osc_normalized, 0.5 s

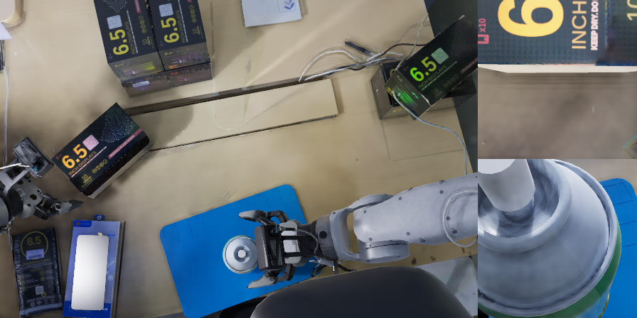R 242 52 174, 0 91 -41, 100 -3 -7, 118. L 437 389 87, 41 -55 -72, -80 -60 -1, 118. Camera 204 64 1148, 21 -3 -98, -14 -99 0

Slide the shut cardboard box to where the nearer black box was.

[0.013, -0.195, 0.185, 0.006, 0.001, 0.000, -1.00, 0.118, -0.172, -0.222, -0.025, -0.028, 0.017, -0.30]
